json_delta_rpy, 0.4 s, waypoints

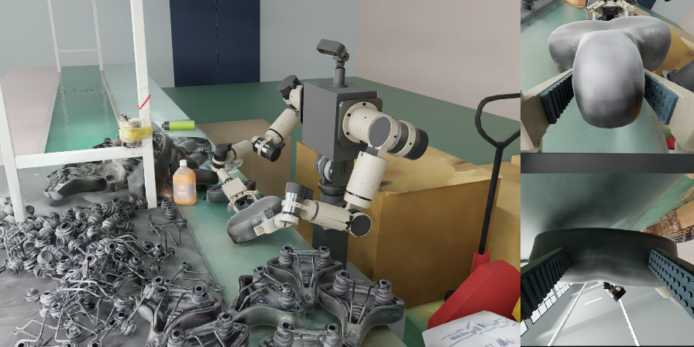R 380 13 81, -17 93 -32, -94 -5 34, 76. L 388 227 120, -11 -87 -48, -94 -6 33, 60. Camera 948 1674 884, -32 -88 -34, -94 34 0

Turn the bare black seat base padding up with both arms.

{"right": {"position": {"x": 0.6, "y": 1.0, "z": 1.1}, "rotation": {"roll": -0.1, "pitch": -0.1, "yaw": -0.1}}, "left": {"position": {"x": -1.0, "y": -1.1, "z": 5.8}, "rotation": {"roll": -0.1, "pitch": -0.2, "yaw": 0.1}, "grip": 0.71}}
